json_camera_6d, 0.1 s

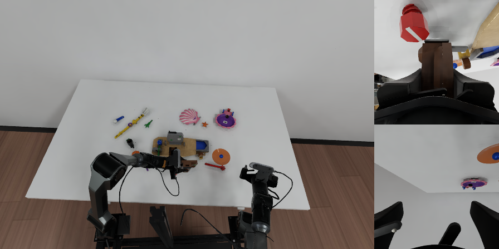R 318 210 932, 25 -30 92, -96 -23 18, 98. L -10 211 1050, 79 23 57, -3 -91 41, 38. Camera 1053, 3 -57 -82
{"right": {"position": [0.318, 0.210, 0.932], "rotation": [-0.153, 0.926, 0.346, -0.957, -0.227, 0.183], "gripper": 0.098}, "left": {"position": [-0.010, 0.211, 1.050], "rotation": [-0.617, 0.341, 0.709, -0.031, -0.911, 0.411], "gripper": 0.038}}

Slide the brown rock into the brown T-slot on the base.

{"right": {"position": [0.318, 0.210, 0.932], "rotation": [-0.154, 0.926, 0.345, -0.957, -0.227, 0.183], "gripper": 0.100}, "left": {"position": [-0.016, 0.172, 1.033], "rotation": [-0.729, 0.140, 0.670, -0.104, -0.990, 0.095], "gripper": 0.000}}
